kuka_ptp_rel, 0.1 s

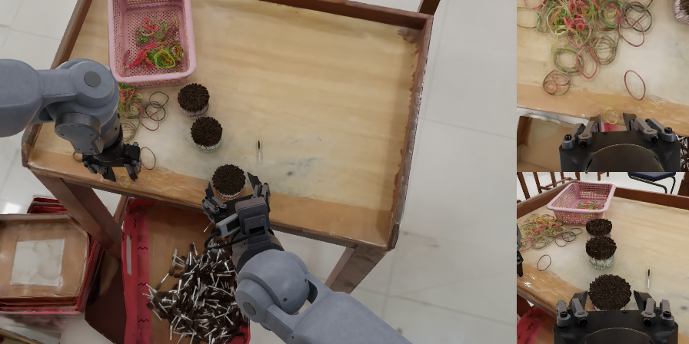R joints -12 73 -62 95 69 -21 31, 448 221 215, 52 62 -59, 77 -64 0, 69. L joints 149 14 -87 -105 -159 20 -59, 351 384 200, 1 1 -100, 57 -82 0, 34. Camera 144 -44 1193, 33 22 -92, 56 -83 0

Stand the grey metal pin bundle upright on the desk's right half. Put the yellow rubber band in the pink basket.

R: PTP_REL {A1 -0.01, A2 0.05, A3 -0.02, A4 -0.03, A5 -0.03, A6 0.02, A7 0.06}
R: GRIP(55.3)
L: PTP_REL {A1 0.02, A2 -0.01, A3 -0.01, A4 0.00, A5 -0.05, A6 -0.08, A7 0.10}
L: GRIP(27.5)
